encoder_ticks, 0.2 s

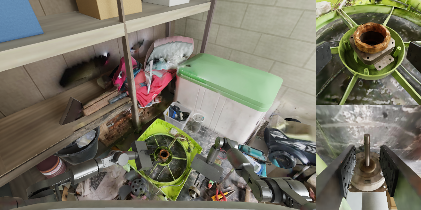R joints 137 -87 -91 -17 16 86 31, 412 -252 51, -35 25 -90, -60 -80 1, 28. L joints -110 -93 147 -53 -52 17 55, 567 1 125, 38 -70 -60, -92 -34 -19, 94. Torso joints 200. Base. Camera 58 2 1023, 74 0 -67, 0 -100 1
3608,1053,1014,1860,2235,3022,2396,28,797,992,3723,1450,1460,2246,2672,94,200,0,0,2048

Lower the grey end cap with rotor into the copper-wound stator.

3610,1052,1014,1872,2235,3012,2394,27,790,979,3698,1480,1378,2245,2775,94,200,0,0,2048
